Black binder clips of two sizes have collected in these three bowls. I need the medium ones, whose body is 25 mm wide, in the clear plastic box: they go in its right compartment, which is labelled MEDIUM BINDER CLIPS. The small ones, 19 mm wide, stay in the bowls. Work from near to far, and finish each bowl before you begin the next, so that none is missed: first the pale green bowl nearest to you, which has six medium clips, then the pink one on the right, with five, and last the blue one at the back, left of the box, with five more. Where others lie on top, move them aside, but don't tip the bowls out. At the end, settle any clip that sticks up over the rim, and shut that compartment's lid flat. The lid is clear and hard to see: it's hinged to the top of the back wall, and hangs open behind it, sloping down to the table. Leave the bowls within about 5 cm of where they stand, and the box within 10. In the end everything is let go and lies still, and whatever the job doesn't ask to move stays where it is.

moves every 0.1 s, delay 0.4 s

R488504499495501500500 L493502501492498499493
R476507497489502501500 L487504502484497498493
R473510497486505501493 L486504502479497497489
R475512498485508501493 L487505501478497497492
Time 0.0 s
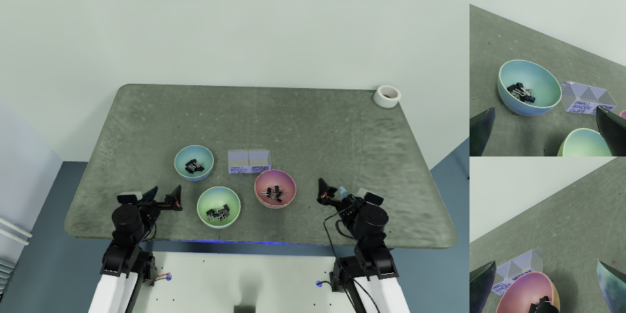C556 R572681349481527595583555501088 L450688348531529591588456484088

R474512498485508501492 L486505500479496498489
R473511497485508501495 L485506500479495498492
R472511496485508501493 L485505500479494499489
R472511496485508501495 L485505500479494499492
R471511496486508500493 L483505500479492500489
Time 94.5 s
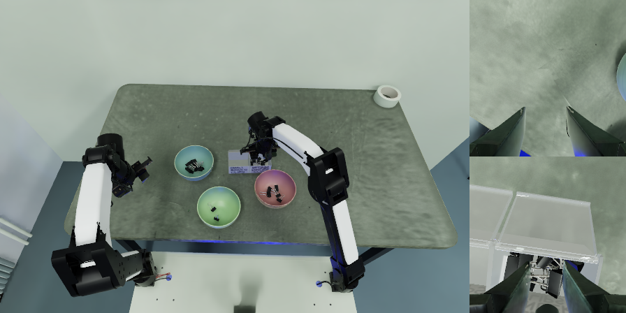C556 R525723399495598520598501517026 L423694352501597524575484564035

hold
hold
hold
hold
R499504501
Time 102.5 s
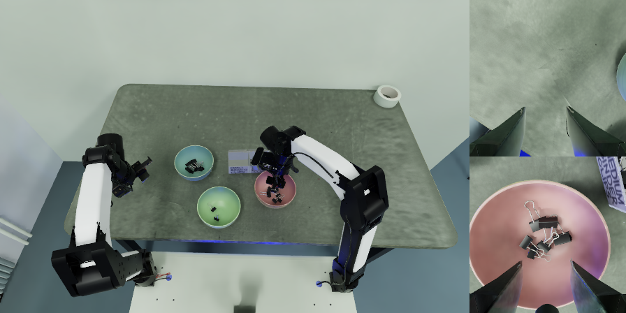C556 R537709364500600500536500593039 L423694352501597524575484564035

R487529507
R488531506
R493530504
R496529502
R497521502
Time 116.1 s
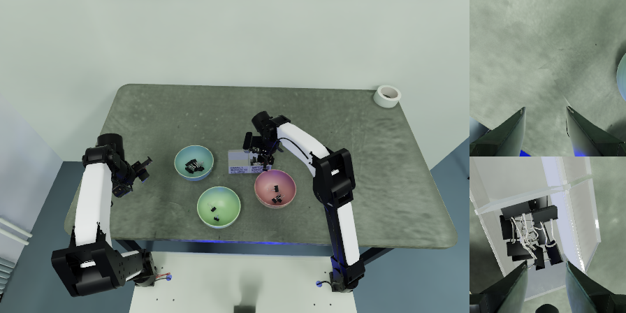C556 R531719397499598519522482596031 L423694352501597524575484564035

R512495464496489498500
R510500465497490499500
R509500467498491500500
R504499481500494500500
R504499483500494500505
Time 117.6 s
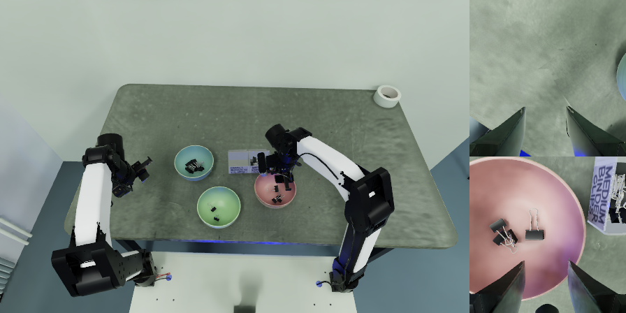C556 R541709369500599511494489599035 L423694352501597524575484564035

R501499492500497501500
R500499495
R499499498
R499498499
R499498498
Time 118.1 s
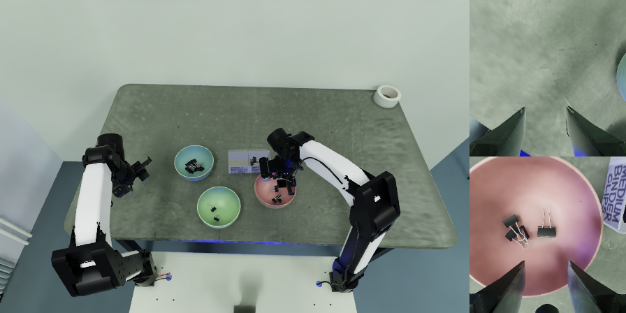C556 R542709366499599511491489599035 L423694352501597524575484564035

R499499498
R499499499
hold
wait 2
R499511500504500500500
R499523502508501500500
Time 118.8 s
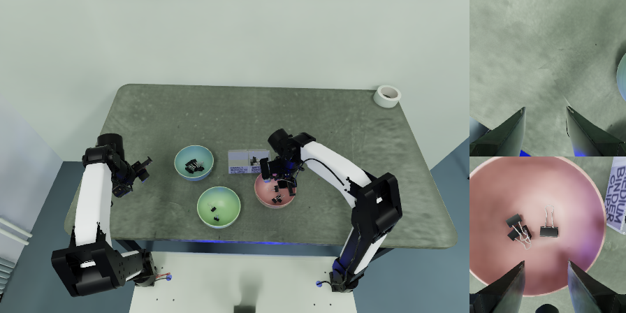C556 R542709365499599511490489599035 L423694352501597524575484564035

R498531506509502500495
R498531511509503501495
R498529512506502501500
R498528512504502501500
R501525507
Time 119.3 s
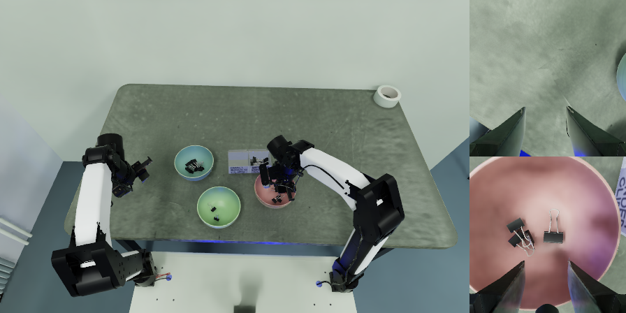C556 R542717364499599516489484598034 L423694352501597524575484564035

R503518503
R500504506
R502502502
R502502501500501499469
R502503501500501499469
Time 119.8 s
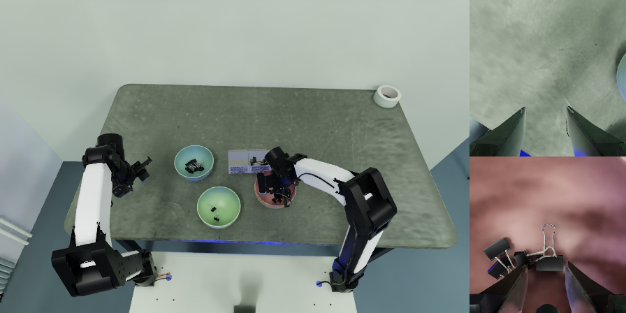C556 R541728368498598521491479597031 L423694352501597524575484564035

R503502501500501499477
R503502501500501499477
R503502501500501499477
R503493499
R503484496
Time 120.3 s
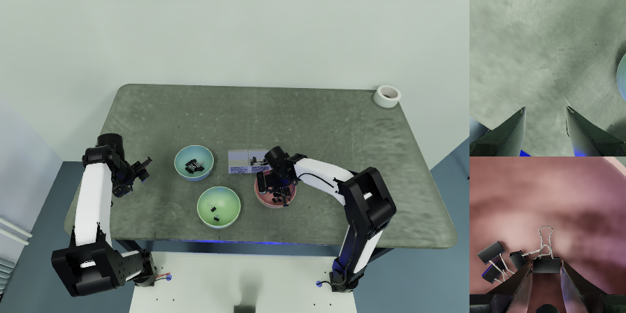C556 R541728368497598521491479597024 L423694352501597524575484564035

R506470493498501499490
R507461490496500500490
R511457486493500500490
R514456483491500499490
R509472487494499499490
R504490491496499500490
R501499495
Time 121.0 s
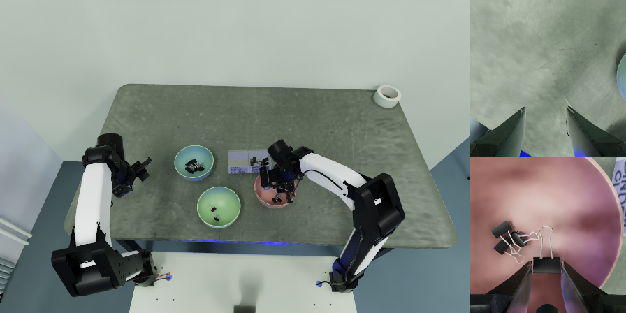C556 R544714366499598518492482598024 L423694352501597524575484564035

R499499498
R499498499
R499498499
R499498499
hold
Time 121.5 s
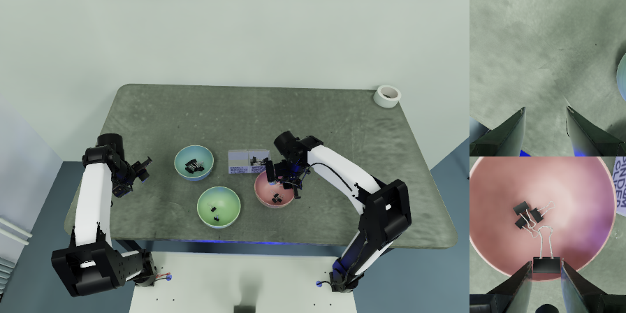C556 R546708363500599513492487599024 L423694352501597524575484564035

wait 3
R492498512500492501490
R484497523499484503490
R480498528498480504490
R480499526498478504490
R481499524499478505490
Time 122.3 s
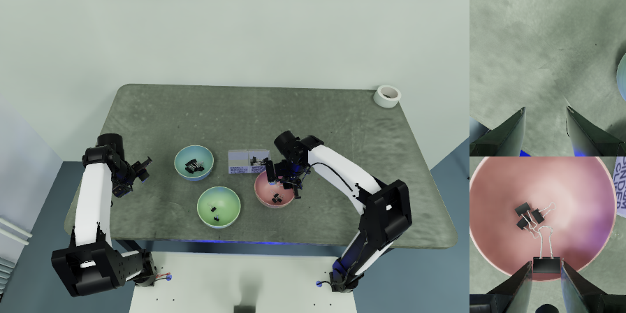C556 R545707364498599512488488599024 L423694352501597524575484564035

R481499523499478505490
R482500522499478505490
R483501521499477505490
R485502519500477505490
R485503518501478505490
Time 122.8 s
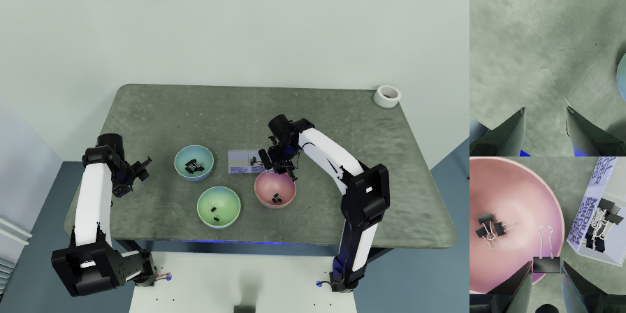C556 R536705379487599509459486590024 L423694352501597524575484564035

R485503517501478505490
R485504518501478506490
R486506518501479506490
R486508517501479506490
R489517512501484504490
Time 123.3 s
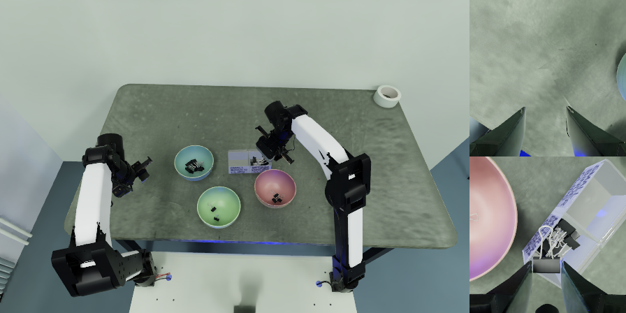C556 R528705390475597506432478570024 L423694352501597524575484564035

R492525507500489503490
R497531502500494501490
R500535499
R500529500
R499520503
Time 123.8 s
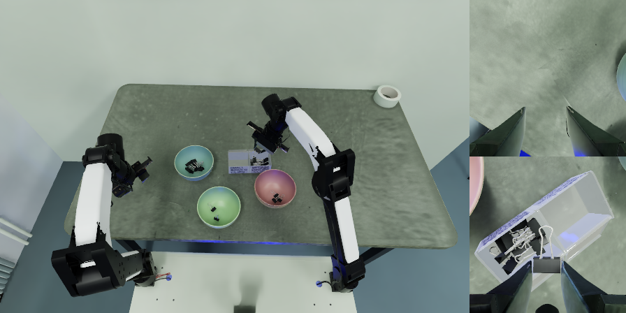C556 R522709398466594501418470548024 L423694352501597524575484564035

R499511502501501501514
R500506500500501500506
R501502500
hold
R501502500
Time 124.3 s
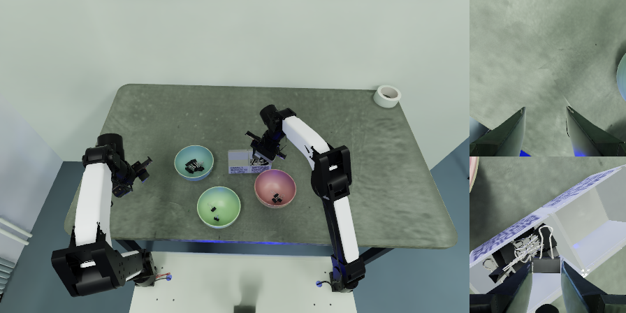C556 R522721398466594500417470546025 L423694352501597524575484564035

R501503500
R500503500
R500490499498502502500
R500478499497504504500
R502472499495509508500
R504472498493512512500
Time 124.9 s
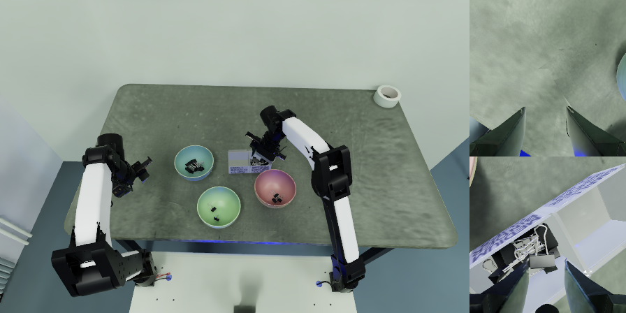C556 R522721398466594501417469547030 L423694352501597524575484564035

R509477499491513514493
R513483499490513514493
R519489499489513514493 L509504509498497499500
R522492500490513514500 L518508517496493497500
R525495501490512514495 L522509523495489497500
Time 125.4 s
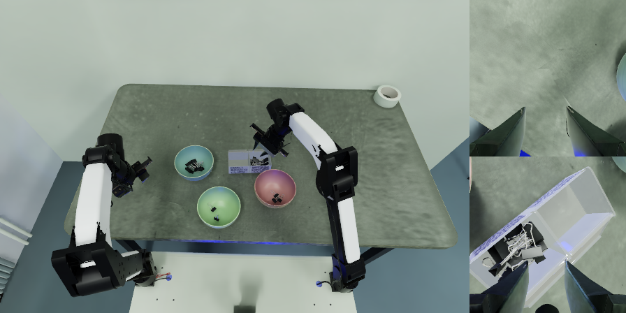C556 R524710399453588500429462559027 L423694352501597524575484564035

R526496502490511514500 L522508525495487497500
R526498502489511514495 L523509525494487497500
R525498501488510514500 L523509524494487497500
R524502500487510515495 L523509524494487498500
R523506498486509515500 L522509524494487498500
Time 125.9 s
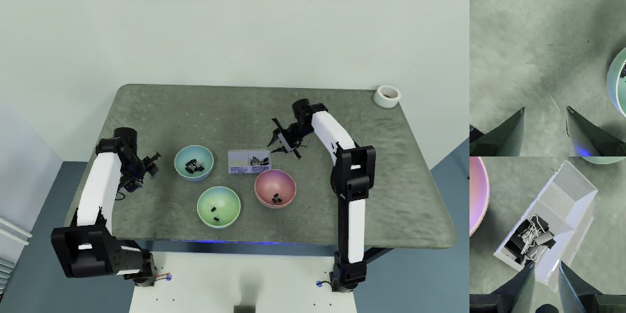C556 R536708399435576498453461579018 L431697359503599516568486572035

R520510499486508514500 L522510522493487498500
R518512499486508514500 L523510521492487498500
R517515499486507514500 L525510521492487498495
R516517499486507514500 L525511521492487498495
R513518498487505513495 L522510518492488498500
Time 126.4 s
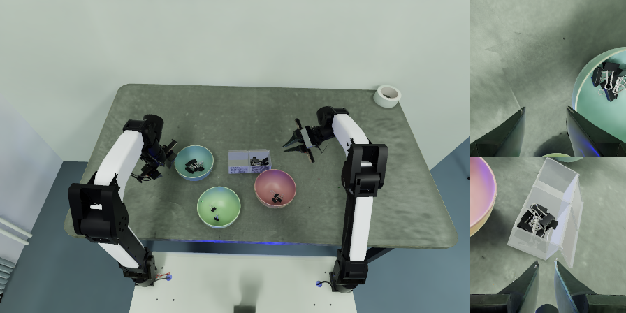C556 R549710400419559498476469592012 L443702371505600507554492584035

R509516498489504511495 L518508515493489499500
R507513498491503510500 L515507511494491499500
R504506499495502506500 L509504505495495500500
R503505499497502505496 L506504503496496500500
R502505500498503505500 L506504503496496500500
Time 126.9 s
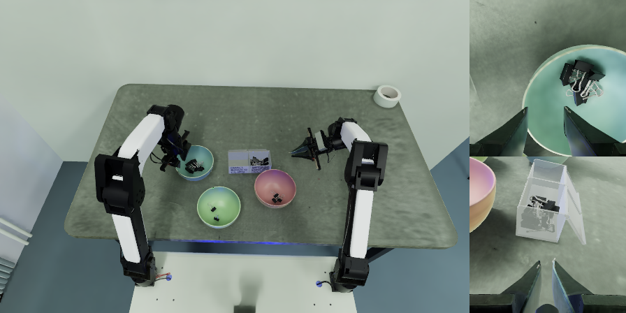C556 R557719400409540497491486599004 L455707383507600498538499592031

R503507499498503506500 L507505504496496500500
R504506499499503505500 L506504503496496500500
R503505499499503504500 L506504502496497500500
R503505500499502504500 L505504502496497500500
R502506500499502504500 L505504502496497500500
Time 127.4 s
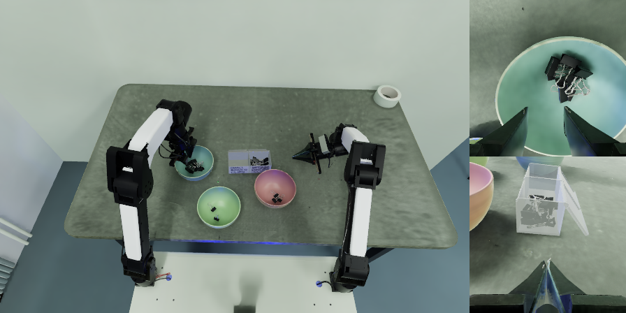C556 R558723399405532499496491600000 L459709386508599494532503595031

R502505499498502504500 L504504501497497501500
R501502499 L503503499497498501500
L501502498
L499502497
L499502497
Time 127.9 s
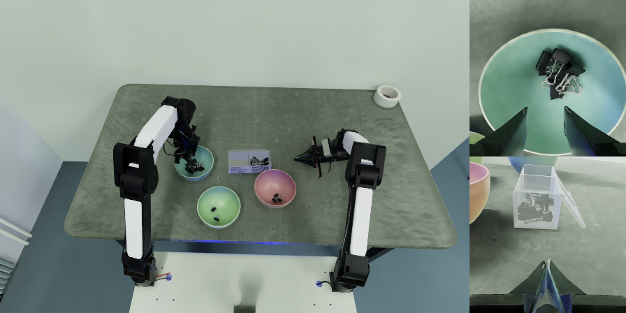C556 R560726400404526503501493600000 L462710389509599492528505596031

L499502497
L499502497
L499501498
hold
hold
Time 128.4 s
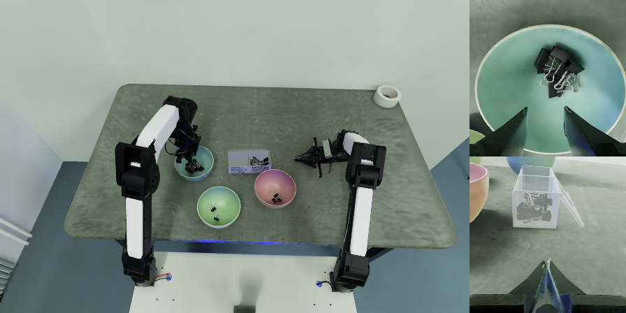C556 R560726400403525504502493600000 L462710389509599491527506596031

hold
L499503501502507501500
L498506502504514502500
L498508503505519502495
L498508504505521502495
L498507504505521503495
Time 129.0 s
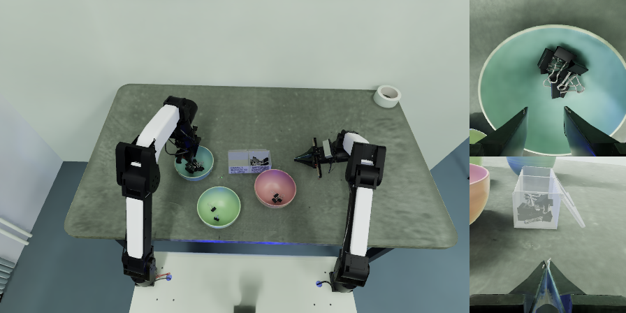C556 R560726399403525504502493600000 L462710388508599490528507596031

L498507503505521503500
L498507503505520503500
L498507503505520503500
L499512503503514503500
L499516504502508502500
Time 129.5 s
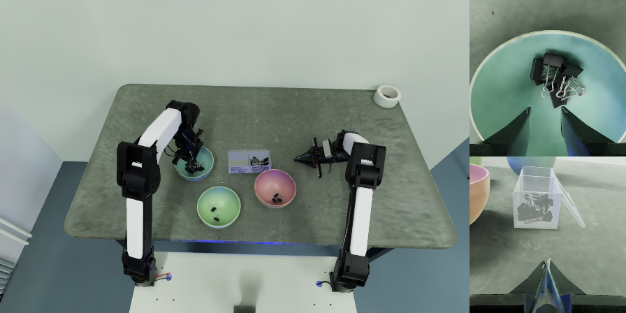C556 R560726399403525504502493600000 L461714389503600494555503583025

L499523503501504501500
L499527502
L499522502
L500515503
L500507502
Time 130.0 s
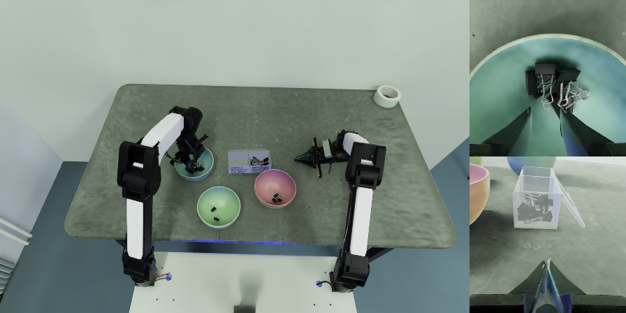C556 R560726399403525503502493600000 L461721389499600497569503572024

L499502501
L499500501501501500476
L499501500501501500476
L499501500501501500490
L499501500500501500490
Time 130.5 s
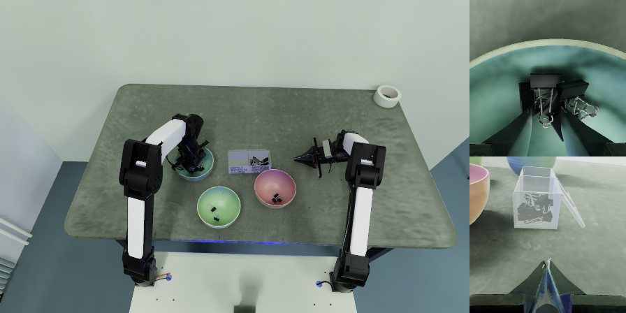C556 R560726399403525503502493600000 L461727390499600497569502572024

L500501500500501500490
L500492499
L501483499
L507470498
L512461498
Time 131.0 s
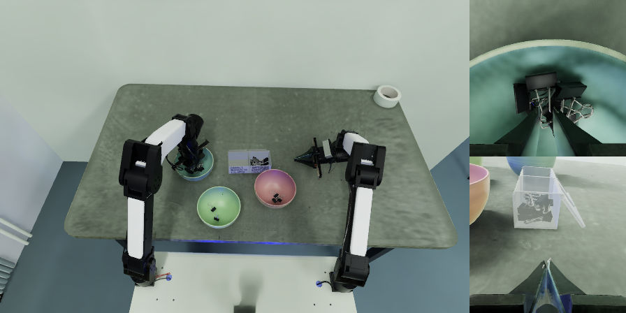C556 R560726399403525503502493600000 L461727390500600498570501571012

L519458495
L521457493
L513473494
L504490496
hold
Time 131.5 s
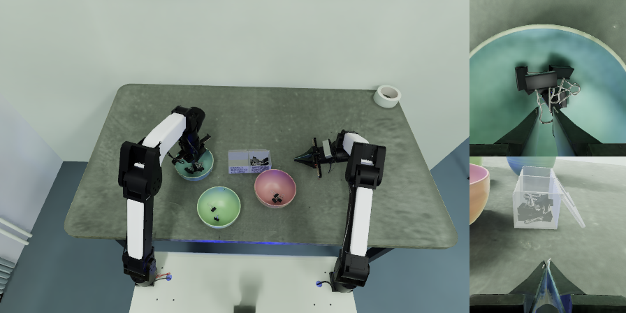C556 R560726399403525503502493600000 L465714389500600499571501570012

hold
hold
hold
hold
hold
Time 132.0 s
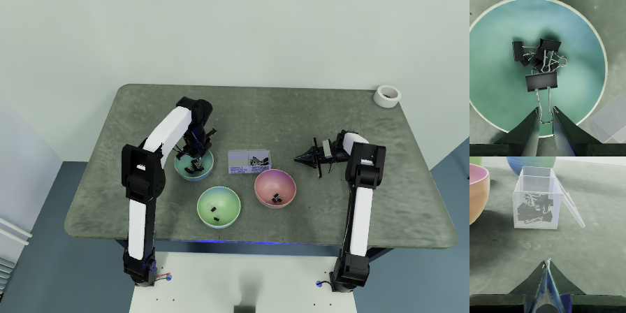C556 R560726399403525503502493600000 L469707388499600498571502570011

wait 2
L513500501501496499490
L527499503503493498490
L537499504503491497490
L538499504504490496490
L536500504503489496490
L537499505503489495490
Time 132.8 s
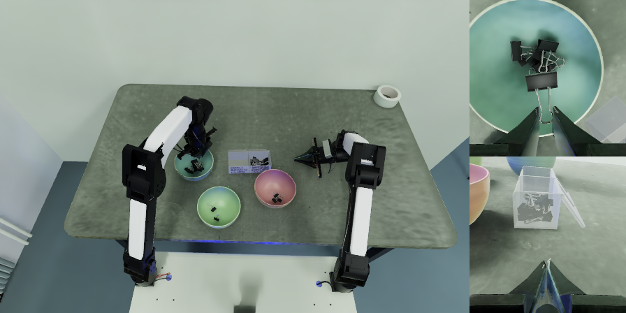C556 R560726399403525503502493600000 L472707388500600499567501574011

L538500504503490495490
L537500503503490495490
L537501504502490495490
L537501504502490495490
L537502503502490495490
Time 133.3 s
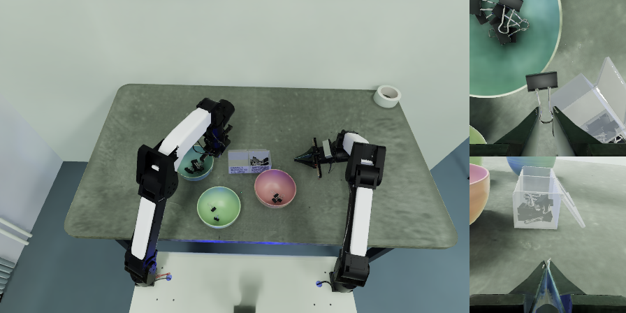C556 R560726399403525503502493600000 L490706390504600506555493583011

L537502502502490495490
L536503503502490495490
L535503503502490495490
L521502502501493497490
L518503501502494497490
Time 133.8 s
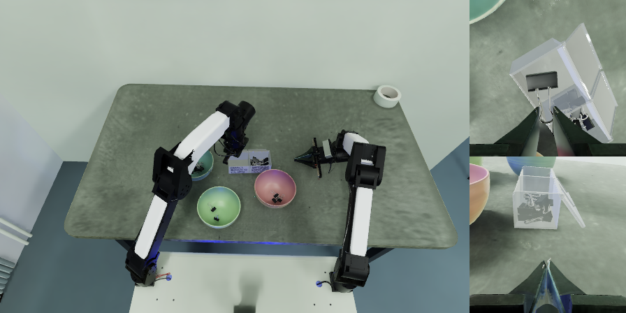C556 R560726399403525503502493600000 L507707392510599511542485590011

L520503503503494496490
L522503504503494495490
L516502501502497497490
L512501501502497497490
L512501502502497497490
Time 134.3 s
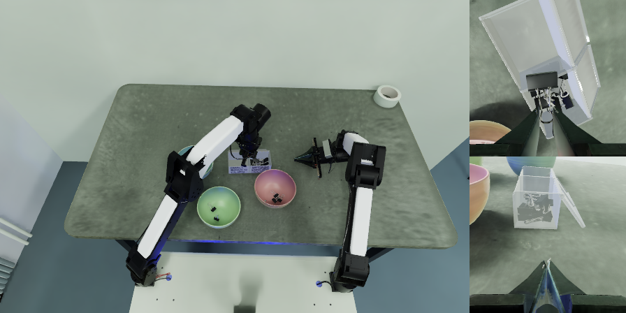C556 R560726399403525503502493600000 L519708393514598517529480593011

L512502502502497497490
L511503501502498497490
L510502502502498498490
L509501501502498498490
L509501500502498498490
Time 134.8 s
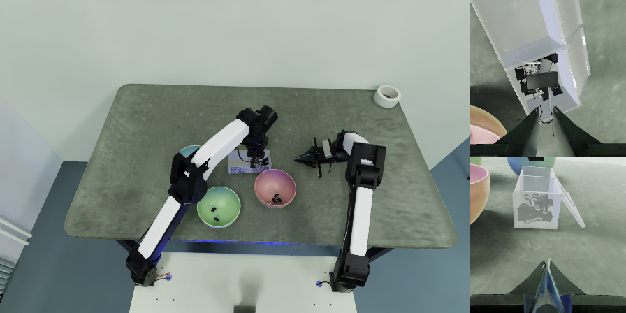C556 R560726399403525503502493600000 L525708394518596521523475594011

L509503500
L505501500
L502501500
hold
hold
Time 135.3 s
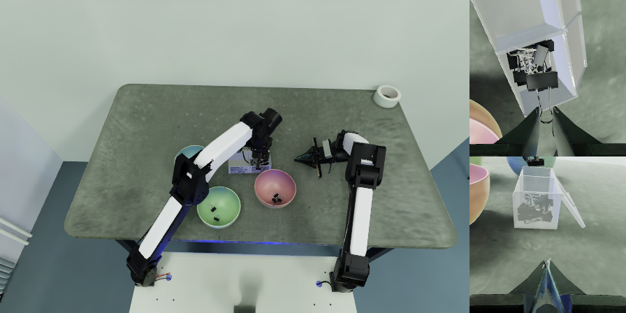C556 R560726399403525503502493600000 L529709394520595524519472594011

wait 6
L499503499502492498490
L497505499505485497490
L498501502508481495490
L500497505509479493490
L499505504506486495490
L498512503503493497490
